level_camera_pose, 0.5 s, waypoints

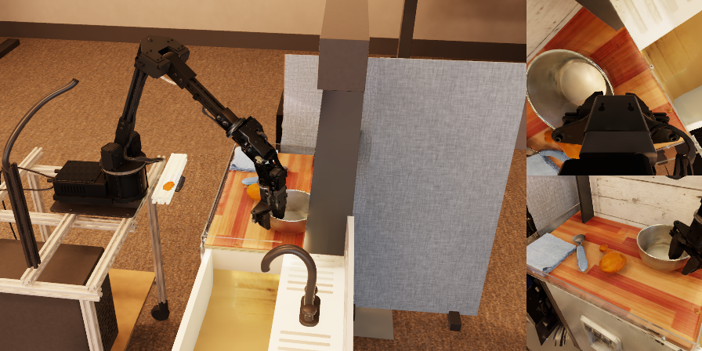R 17 723 1003, 9 99 13, -66 16 -73, 29. Camera 761, 0 53 85, 100 0 0
R504681501509599513434516427029

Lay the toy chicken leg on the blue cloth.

R505670519505599510494510401042
